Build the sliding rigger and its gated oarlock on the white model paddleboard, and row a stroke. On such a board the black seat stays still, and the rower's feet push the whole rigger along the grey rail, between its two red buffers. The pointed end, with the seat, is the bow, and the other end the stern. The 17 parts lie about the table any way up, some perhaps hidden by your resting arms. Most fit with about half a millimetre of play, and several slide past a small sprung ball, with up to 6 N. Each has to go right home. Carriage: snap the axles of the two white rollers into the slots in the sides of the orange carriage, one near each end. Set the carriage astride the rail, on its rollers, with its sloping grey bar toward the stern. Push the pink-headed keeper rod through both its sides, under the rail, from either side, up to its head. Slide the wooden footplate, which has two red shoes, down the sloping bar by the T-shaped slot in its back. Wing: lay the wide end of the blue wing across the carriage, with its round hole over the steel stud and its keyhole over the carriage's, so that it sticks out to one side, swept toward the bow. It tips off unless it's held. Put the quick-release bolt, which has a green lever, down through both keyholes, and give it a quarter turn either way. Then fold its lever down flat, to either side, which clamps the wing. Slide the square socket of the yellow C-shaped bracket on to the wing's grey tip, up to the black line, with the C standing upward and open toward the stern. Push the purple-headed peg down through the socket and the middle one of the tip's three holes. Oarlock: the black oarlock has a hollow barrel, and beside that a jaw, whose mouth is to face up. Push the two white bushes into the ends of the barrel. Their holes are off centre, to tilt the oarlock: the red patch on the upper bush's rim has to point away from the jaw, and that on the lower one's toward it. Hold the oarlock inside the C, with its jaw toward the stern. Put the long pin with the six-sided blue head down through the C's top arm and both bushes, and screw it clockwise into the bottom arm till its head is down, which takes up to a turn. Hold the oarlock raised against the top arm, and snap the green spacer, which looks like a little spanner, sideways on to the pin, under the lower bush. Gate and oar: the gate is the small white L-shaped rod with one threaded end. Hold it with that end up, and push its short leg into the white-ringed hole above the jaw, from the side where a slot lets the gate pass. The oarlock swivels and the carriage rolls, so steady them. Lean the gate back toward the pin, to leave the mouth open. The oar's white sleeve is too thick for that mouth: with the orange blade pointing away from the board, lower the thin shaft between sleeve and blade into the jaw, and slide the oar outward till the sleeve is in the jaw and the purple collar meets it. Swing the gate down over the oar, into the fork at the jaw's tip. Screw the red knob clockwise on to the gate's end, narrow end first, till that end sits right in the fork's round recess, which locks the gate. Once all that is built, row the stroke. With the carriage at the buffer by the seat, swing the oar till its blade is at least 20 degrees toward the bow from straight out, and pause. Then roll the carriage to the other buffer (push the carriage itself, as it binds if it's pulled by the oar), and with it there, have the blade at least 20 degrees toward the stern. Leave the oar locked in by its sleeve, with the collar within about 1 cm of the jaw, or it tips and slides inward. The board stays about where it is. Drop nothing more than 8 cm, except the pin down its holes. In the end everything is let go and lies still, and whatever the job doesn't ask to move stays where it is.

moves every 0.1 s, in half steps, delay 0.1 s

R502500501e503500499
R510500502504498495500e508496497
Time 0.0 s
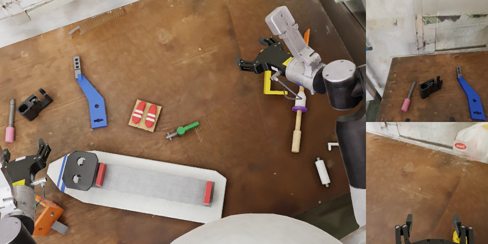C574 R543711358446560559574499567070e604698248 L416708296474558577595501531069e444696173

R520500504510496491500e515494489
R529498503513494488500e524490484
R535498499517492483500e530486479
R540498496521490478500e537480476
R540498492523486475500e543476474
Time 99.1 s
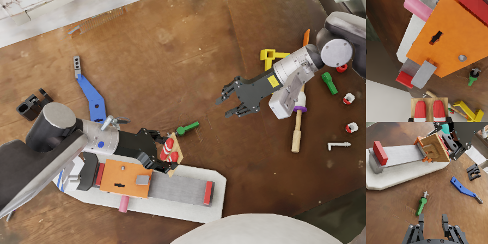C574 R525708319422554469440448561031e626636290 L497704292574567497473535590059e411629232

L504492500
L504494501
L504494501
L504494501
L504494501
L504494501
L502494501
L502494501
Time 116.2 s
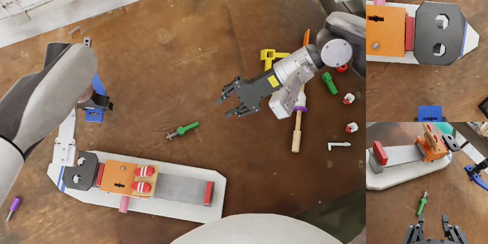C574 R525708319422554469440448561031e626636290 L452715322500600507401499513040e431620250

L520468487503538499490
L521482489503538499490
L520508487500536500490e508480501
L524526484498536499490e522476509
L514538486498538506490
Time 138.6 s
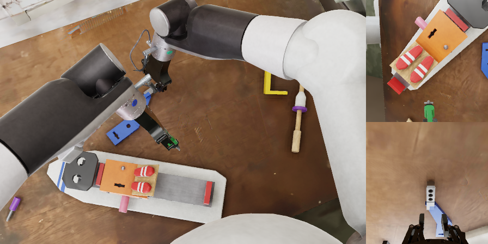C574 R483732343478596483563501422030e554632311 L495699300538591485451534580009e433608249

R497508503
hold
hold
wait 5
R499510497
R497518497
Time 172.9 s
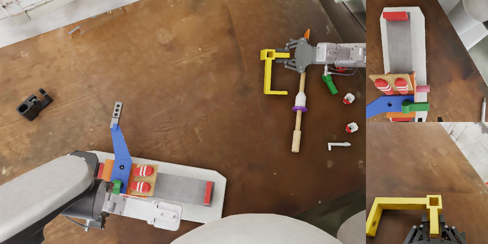C574 R565733365414545522502459591018e623665282 L465703264501600501483501401026e410603219

R497500501500500500484
R499500497500500500489
R500500500500500500489
R500500500500500500489
hold
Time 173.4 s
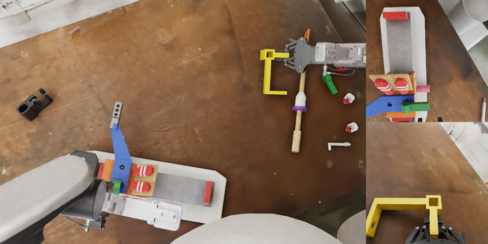C574 R565734365414545522502460591012e624664282 L465703264501600501483501401026e410603219

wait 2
R500486500
R500472500
R496462499498500499490
R493460495496500500490
R478470485483502504490
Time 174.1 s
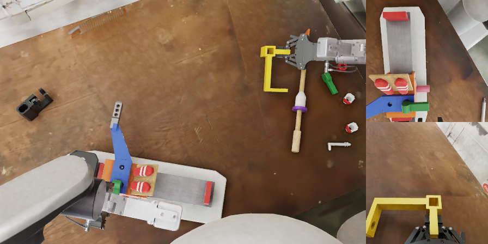C574 R564727365413545522503461592012e626661281 L465703264501600501483501401026e410603219

R466484476474504505490
R455492467469504507490
R452496464465504508490
R450498463462504509490
R447498466464504509490
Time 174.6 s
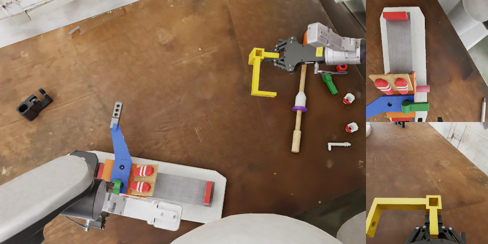C574 R555725359412545515510487599012e628659281 L465703264501600501483501401026e410603219

R445496465466504510490
R445494465466504510490
R447496466464504509490
R445496465464504509490
R445494465464504509490 L502488512504510501493
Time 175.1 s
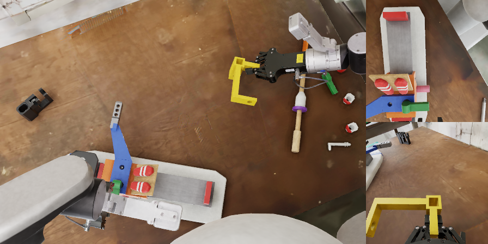C574 R541724351409541505515522596012e626661281 L465703264501600501483501401026e410602219

R447494466464504509490 L506474522506520502493
R446494468466506510490 L508462533509530504495e520464504
R444496467466506510490 L510458540511534504500e523460501
R446498463464504509490 L507458543513536505500
R447498464464504509490 L508462544511536504500
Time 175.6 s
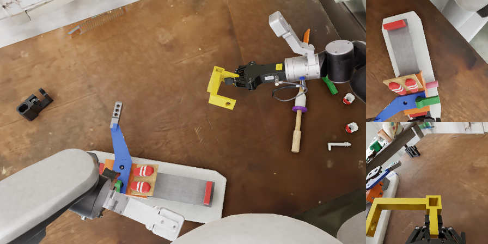C574 R527723342405532498517557580012e623666281 L467694272500600509457508410020e414597219

R447496466464504509490 L510474540511536504500
R447496466464506509490 L512486541511536504500
R445496465464506509490 L512494541511536504500
R447496464464504509490 L512500541511536504500e516490515
R447496464464504509490 L513504537509534504500e513492516
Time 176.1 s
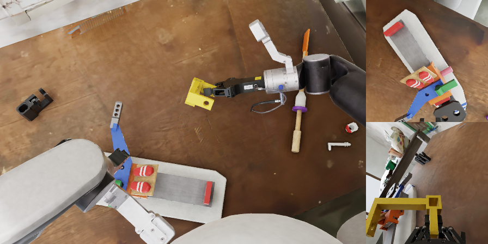C574 R513722334403523494516582555012e620672280 L470691283501598519429514431020e416594221

R447496464464506509490 L510502540509534504500
R447496464464506509490 L512502541510536502500
R447496464464504509490 L511504537509536504500
R447494464464504509490 L511504537509536504500
R447494466463506511490 L513504537509536504500
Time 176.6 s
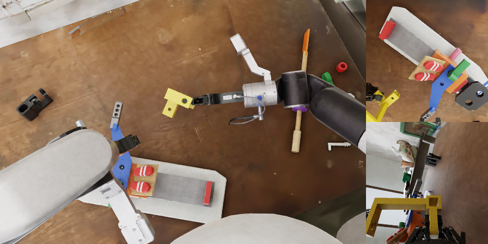C574 R500722326401513494511596524012e615679278 L473690293505596528409516461020e418594225

R447496464463506511490 L511506537509534504500
R447496464464504509490 L513506537509534504500
R457494468471504508490 L511504537507534503500
R462494472476504508490 L513504537507536503500e496522516
R479498483485502505490 L513508537510536502500e495528517
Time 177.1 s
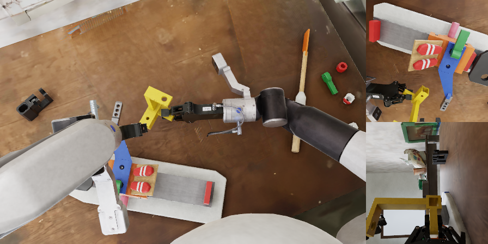C574 R488721319400504497504600494012e610685274 L476690304512593534401514495020e419597229

R492498493 L516512536508536501500
L514524536507534503500
L514536536510534502500
L510528517504520501500
L507526514502514501500
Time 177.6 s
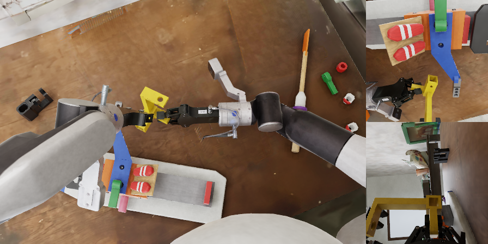C574 R487721318400503497503600492012e609687274 L479695312520591537404511525020e419603233

L509526521504520501500
L507530516502518501500
L506524513504514501500
L504516506502506501500
L505512504500506500500
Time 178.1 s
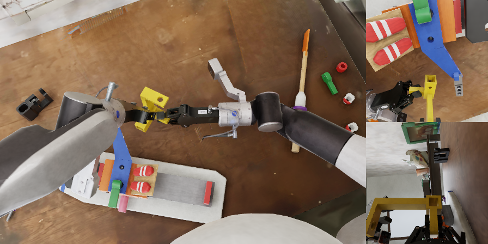C574 R487721318400503497503600492012e609687274 L480700316524590537408509538020e420607237

L503514508500508500500
L502516507500508500500
L504516506502508501500
L504514506502508501500
L506514507502508501500
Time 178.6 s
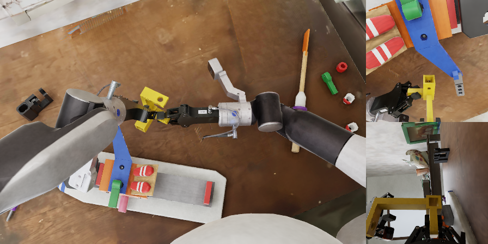C574 R487721318400503497503600492012e609687274 L481702318526589537411507545020e420609238

L503510503
L503506499
L502504501
L502504501
L503504499
L503504499
L501504498
L501504498
L503504499
L503504499
L503504499
L503504499
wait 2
